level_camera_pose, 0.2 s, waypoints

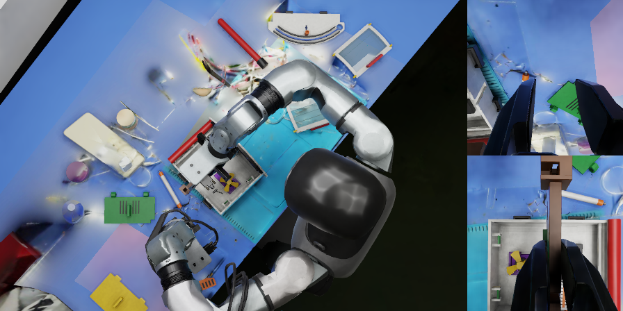R -66 1064 153, -35 86 -36, -69 2 72, 8. L -127 1118 28, -12 99 8, -79 -4 -61, 31. Camera 1206, 0 98 18, 100 0 0
R483766288465586464431502572008 L468780257488599508421496439031

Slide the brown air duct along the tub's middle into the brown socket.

R483768288464586465430500572000 L468780257488599508421496439032
